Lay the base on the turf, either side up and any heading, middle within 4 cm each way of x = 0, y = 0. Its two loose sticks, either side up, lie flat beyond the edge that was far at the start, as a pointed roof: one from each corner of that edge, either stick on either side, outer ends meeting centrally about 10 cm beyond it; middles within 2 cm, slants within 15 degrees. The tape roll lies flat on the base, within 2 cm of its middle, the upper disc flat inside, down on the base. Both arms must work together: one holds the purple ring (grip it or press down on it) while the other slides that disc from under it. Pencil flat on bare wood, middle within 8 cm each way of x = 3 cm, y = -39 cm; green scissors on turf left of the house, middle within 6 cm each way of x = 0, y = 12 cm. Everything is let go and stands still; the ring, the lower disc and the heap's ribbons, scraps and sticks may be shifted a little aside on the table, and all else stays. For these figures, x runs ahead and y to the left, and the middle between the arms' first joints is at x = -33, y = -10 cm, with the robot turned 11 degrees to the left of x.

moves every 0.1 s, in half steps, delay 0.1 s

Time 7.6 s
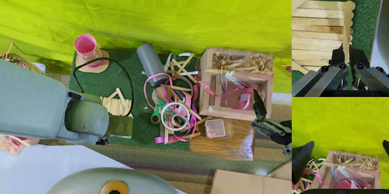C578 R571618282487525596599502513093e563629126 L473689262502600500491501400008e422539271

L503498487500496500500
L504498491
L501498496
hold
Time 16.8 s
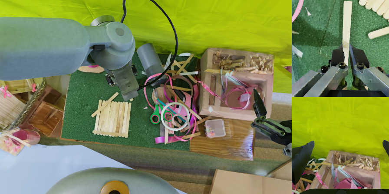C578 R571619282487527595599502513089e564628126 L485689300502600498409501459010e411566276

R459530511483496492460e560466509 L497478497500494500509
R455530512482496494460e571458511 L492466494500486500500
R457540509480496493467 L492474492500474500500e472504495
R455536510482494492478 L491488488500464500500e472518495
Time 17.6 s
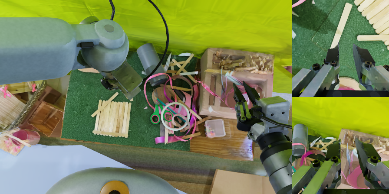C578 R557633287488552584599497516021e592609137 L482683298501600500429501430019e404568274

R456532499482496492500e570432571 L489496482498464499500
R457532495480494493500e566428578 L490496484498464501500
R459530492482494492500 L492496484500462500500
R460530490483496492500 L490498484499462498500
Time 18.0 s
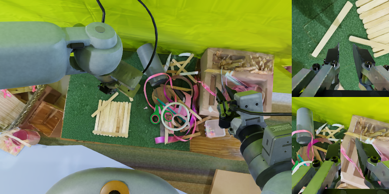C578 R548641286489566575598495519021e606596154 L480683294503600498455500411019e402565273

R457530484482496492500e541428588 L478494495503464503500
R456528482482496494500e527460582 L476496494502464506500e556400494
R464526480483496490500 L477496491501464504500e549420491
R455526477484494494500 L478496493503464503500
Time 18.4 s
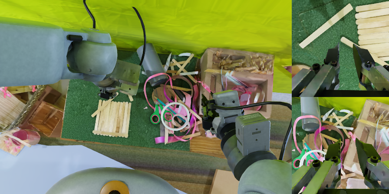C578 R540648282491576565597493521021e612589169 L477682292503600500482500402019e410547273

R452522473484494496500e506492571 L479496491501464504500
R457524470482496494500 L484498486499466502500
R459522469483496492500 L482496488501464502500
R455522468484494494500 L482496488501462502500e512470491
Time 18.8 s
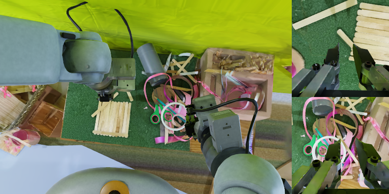C578 R532654276493584554597492524021e611592183 L473681290502600501510500400019e413540271

R454524466484494494500 L484496486501464502500e508476492
R456524466484496494500 L484496488500464500500
R454524466482496494500 L484498486500464500500
R457524470483496496500e475518571 L487496489500464500500e510476491
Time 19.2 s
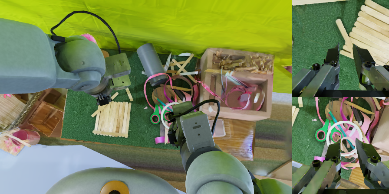C578 R523659268496591542596491528021e608596196 L470680288501600501537501407019e414536270

R476514486491498498500e490490550 L496496491500480500500e527470491
R485516491495500495500 L489496497501482502500
R483524490491500496500 L487498491501474502500
R481524489491498498500e489494538 L490498492500476500500
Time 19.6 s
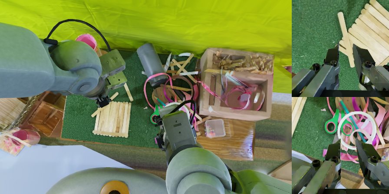C578 R517663264497593536595492530021e605598205 L469680286501600502554501416019e415533269

R494520502e499478527 L492498494500482500500
R500520506 L491498498500486500500
R502518506 L495498495500488500500
R499516504 L493500498500490500500
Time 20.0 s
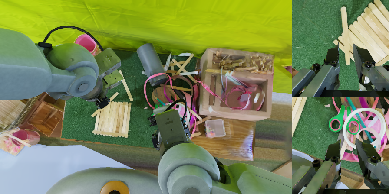C578 R517666265498594535595491530021e604596209 L468679285501600502562500421019e414532268

R497518503e501474518 L495500497500490500500
R498518501e502466522 L493498498501490502500
R503514505 L495498497501490502500
R503510503 L498500499500494500500
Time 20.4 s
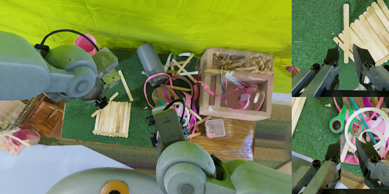C578 R516670265498594535595491530021e604593212 L467679284501600502568501427019e414532268

R501504502
Re501484510
Re501484510
hold
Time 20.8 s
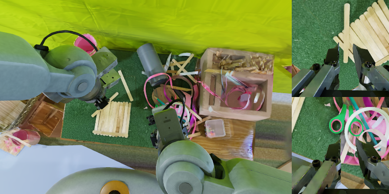C578 R516670266498594535595491531021e604592212 L467679284501600502569501427019e414532268

hold
hold
hold
hold
hold
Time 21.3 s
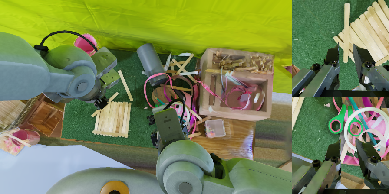C578 R516670266498594534595491530021e604592212 L467679284501600502569501427019e414532268

hold
hold
R499520504503500505500 L502516499
R500536506504498509500 L503530497500496500500
R506544498502500508500 L501536496
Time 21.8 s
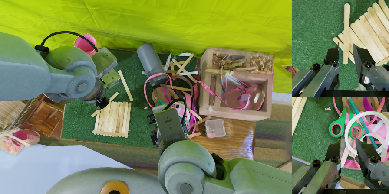C578 R516673267494593537595494531021e605591211 L467682284501600502569500428019e413534269

R504536499e506488492 L501528498e491534513
R502528499e502486508 L501522502e484532510
R500518506 L504516501
R498516509 L502512501
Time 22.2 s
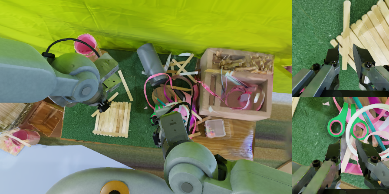C578 R516679268493593537595495530021e606591210 L467687283501600501570500428019e413539271

R498514507 L501510502
R499516504e498492509 L501512502
R497516503e499488511 L501514504
R500512506 L501512502e493520506
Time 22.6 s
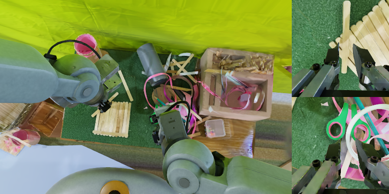C578 R516682269493593537595495530021e605591211 L467689283501600501570500428019e413541271

R499506504 L501506502e491514504
hold
hold
hold
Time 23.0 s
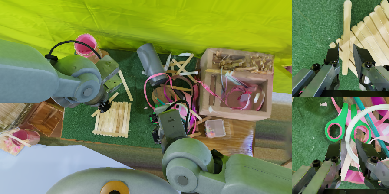C578 R516683269493593537595495530021e605590212 L467689284501600502570500428019e412542272

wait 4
R500500500501498502480 L502502501500498500487
R500500500501498502480 L502502501500498500487
R503500497500500500487 L500502500500498500491
hold
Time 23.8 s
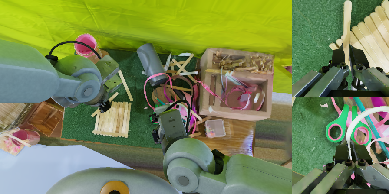C578 R516683269492592538595496531005e605590212 L467690284501600501570500429008e412543272

hold
hold
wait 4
R497492497509498510496 L500490500
R495484495516498523496 L500480500
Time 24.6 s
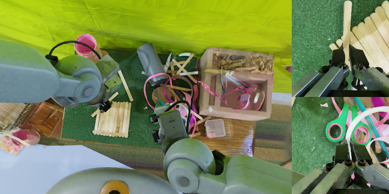C578 R515682270488591541595498532005e607589208 L467689284501600502571500429008e412542272

R498486486517498527496 L501478512500496500500
R500486485519498524496 L502484524500492500500
R502488483517498525496 L501490545502486501500
R500488484517498527496 L502494557502482501500
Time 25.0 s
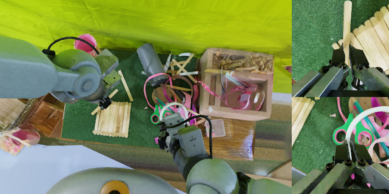C578 R514678268473581551593510534005e612584195 L467686286501600501574500433008e411541271

R507492488516498523496 L502498557502482499500e491522504
R513498486511498520496 L502498549500484500500e487526505
R517500494510500514496 L502498539500486500500
R517500495510500514496 L505500534502490499500
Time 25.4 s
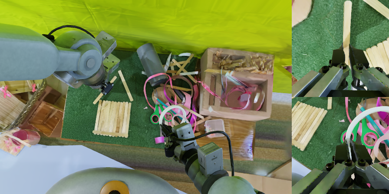C578 R514676266458569559590521538005e614578183 L467686296500600502582501442008e410544272

R511498495510498516496 L503504526500492500500
R515502496509500512496 L503506518500494500500
R514502496506500509496 L502504516500494500500e491520504
R511500495507498511496 L501508510e489524505
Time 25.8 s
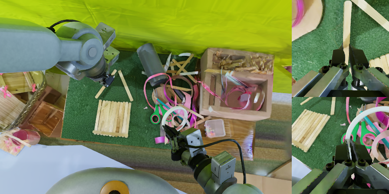C578 R516674265451560563587528541005e615575178 L468686301500600502585501447008e410546273

R512496497510498514496 L501512504
R515500494510500514496 L499514502
R514502496508500508496 L501510502
R510506497 L501504502
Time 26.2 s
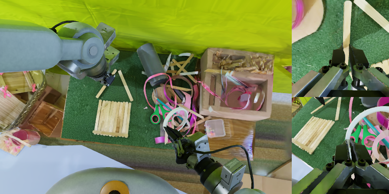C578 R517673264444549567583534545005e615574176 L468689301501600501586500448008e409549273

R504504501 L502502501
hold
hold
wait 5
R506502498 L498500501500500500513
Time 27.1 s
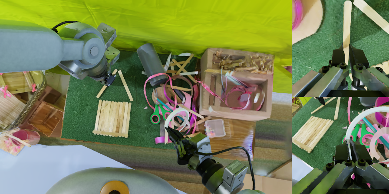C578 R518673264444549567583534545005e615574176 L468689301501600502585500448008e410550273

R511504495 L498500501500500500513
R513508493 L498500501500500500510
R512506491 L500494500
R512500489 L500488500
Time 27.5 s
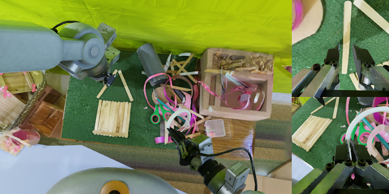C578 R519674263444549567583533545005e615573175 L468689302501600502585500448019e409549273

R510498491 L500488500
R507494494 L498486499e487500497
R505490495 L499484498e485500498
R505490495 L501486498
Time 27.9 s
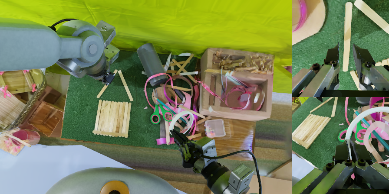C578 R521674262444549567583533545005e615572174 L468687302500600502585501448019e409549273

R505488497 L501486496
R505486497 L499484498
R506486498 L501484498
R506486500 L501486498
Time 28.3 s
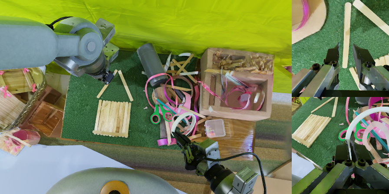C578 R522672260444549567583533545005e615570172 L468684302501600502585501448019e407547272

R506484500 L499484498
R504484501 L499484498
R501490502 L499490498
R499494502 L501496498
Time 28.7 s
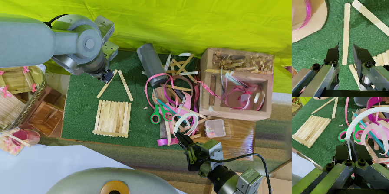C578 R524670260444549567583533545005e615568169 L468681302501600502585500448019e407546272

R499496502
R499496502
R499496502
hold
hold
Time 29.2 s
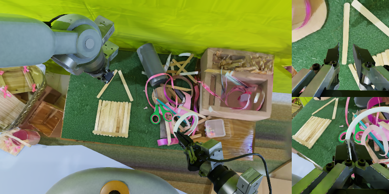C578 R524670260444549567583533545005e614566168 L468681302501600502585500448019e404544271

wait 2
R499472504492500494497 L485472483503504497500
R498444509484500486497 L473444466505506497500
R466442519482496478497 L460450465512514489500
R437464520481492474497 L451468469516520483500
R417484515484488477497 L444480467512518482500e408472449
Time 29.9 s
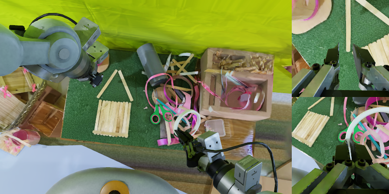C578 R520664262453568556587527540005e614567169 L460672298509599511580499441019e392538265

R417498513487488481497 L455482470511518485500e429468448
R432504509490490484497 L462486479510514489500
R435504511489490482497 L461486477509514487500
R433512511486490479497 L460484479512516484500e436484442
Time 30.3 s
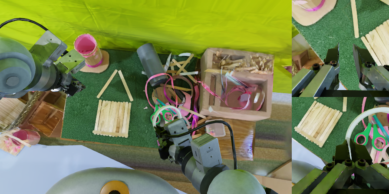C578 R506665263461580545588519543005e613579189 L452668294520596517572497431019e376534254

R436506515490490484497e462568617 L462488481509512487500e452478450
R438508516489492482497e449558621 L462486479510514489500
R435516513486492479497 L458482482513516486500
R438510514489490482497 L462486479509512487500
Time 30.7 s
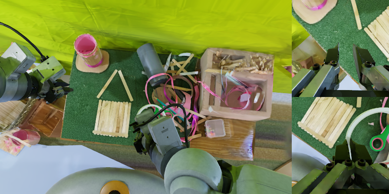C578 R492668264470589534587511548005e603590215 L444664291532592523564497423019e363533242

R442512517489492480497 L464486480509512487500
R437514518486492479497e403484635 L461482483513514486500e442510420
R440512517489492482497e408464617 L461486483511512487500e452510426
R452522521491494480497 L460484481511514487500
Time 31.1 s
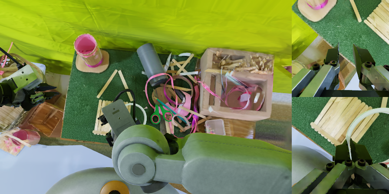C578 R480670266480595523585505553005e585592239 L436661288543586527556498417019e350536226

R446532514486494477497 L454482483513516486500
R454528514487494483497e405466574 L462486487509510487500
R465534517493498487497e427462552 L478496495503502495500e473534453
R480542518495502489497 L492500502e483532475
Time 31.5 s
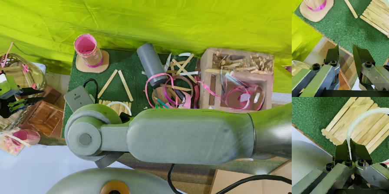C578 R471675267489598514583501556005e569588253 L430658285551581528549500413019e343540213

R479542507494500491497
R483534505494500493497e455476524
R488526501495502495497e462464522
R498520509 Le491520488
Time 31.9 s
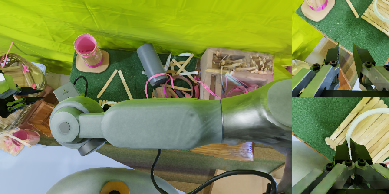C578 R466682268494599509583499556005e559585258 L430658286551581529549500413019e341544210

R502522508 Le490526484
R501522502
R499520498e486488508
R498518499e484484508
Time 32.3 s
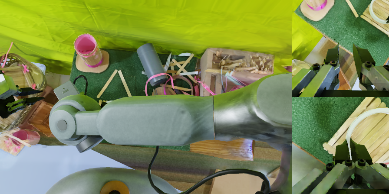C578 R465686268495599509583499555005e556583260 L430658286551581528549500413019e340546209

R502516506 Le493520487
R501516504499500498497 Le490524486
R501512502
R502508499
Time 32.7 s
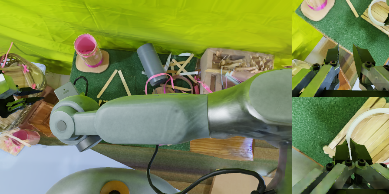C578 R465688269495599509583499555005e554582260 L430658286551581529549500413019e340548208

R502506499
R502504499
R502504499
R502504499
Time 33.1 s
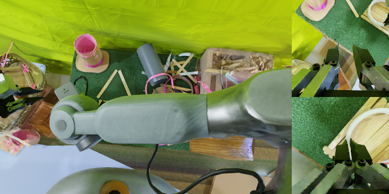C578 R465688269495599509583499555005e554582261 L430658286551581529549500413019e339548207

R501504498
hold
hold
hold
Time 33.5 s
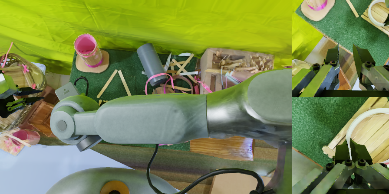C578 R465688268496600509583499555005e554582261 L430658286551581529549500413019e339549207

hold
R500498500500500500514
R500494500500500500512
R501466498500500500510
R503440497
R526442512502494501500
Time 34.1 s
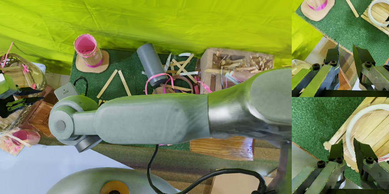C578 R466683267496600508583499555015e556580260 L430658286551581529549500413019e339549207

R551460520505490503500
R543478516502494501500
R544486511501492502500e541456483
R558488516503488503500e552448476
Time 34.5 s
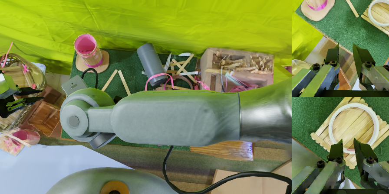C578 R473678270493599509579500561015e565573257 L430658286551581529549500413019e339549207

R577488528504490501500
R546494511501494502500
R545494513501494502500e534460479
R556492517503488503500e535436475
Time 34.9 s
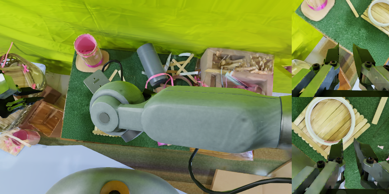C578 R484677274490599510575501566015e575565252 L430658286551581529549500413019e339549207

R577488528504488501500
R549492512502494499500
R549492514502494501500
R558492516503488503500e521440470
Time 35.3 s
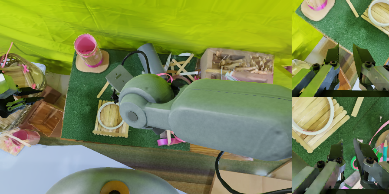C578 R495675277489599512571500570015e580556247 L430658286551581529549500413019e339549207

R572492525502492501500e524440465
R548492517
R541494516502496499500
R536494513502494501500e506466484
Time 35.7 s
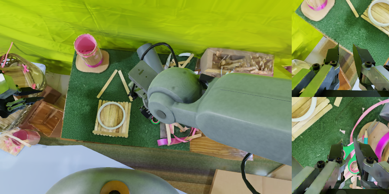C578 R506674281486598513566500575015e584547242 L430658286551581529549500413019e339549207

R536494513502496501500e496456486
R532494512
R525496510500498500500
R519496510501498502500e487466497
